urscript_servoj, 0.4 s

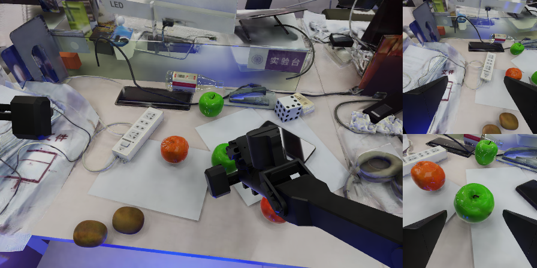R joints 28 104 60 4 0 -1, 430 -84 78, 68 35 -64, 47 -88 1, 86. L joints -1 71 77 -45 0 -1, 358 302 289, 78 -1 -63, -1 -100 1, 86. Camera 67 -37 600, 65 6 -75, 10 -100 0
servoj([0.4834, 1.8144, 1.0424, 0.0765, -0.0010, -0.0102]) # right
rq_move(1) # right
servoj([-0.0139, 1.2436, 1.3513, -0.7898, -0.0041, -0.0124]) # left
rq_move(0) # left

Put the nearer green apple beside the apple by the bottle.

servoj([0.4788, 2.0086, 1.1657, 0.1483, -0.0106, -0.0140]) # right
rq_move(0) # right
